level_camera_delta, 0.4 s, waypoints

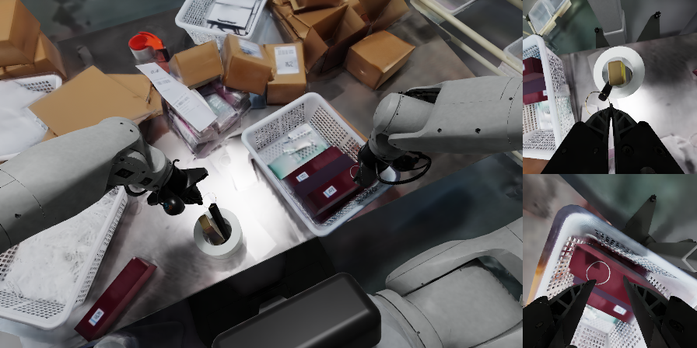R 270 657 276, 0 100 0, -42 0 -91, 49. L -153 631 191, 34 94 -6, -87 29 -39, 1. Camera 808, 0 92 39, 100 0 0

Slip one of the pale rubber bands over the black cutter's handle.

R500500500500500500501 L501516495499499500499
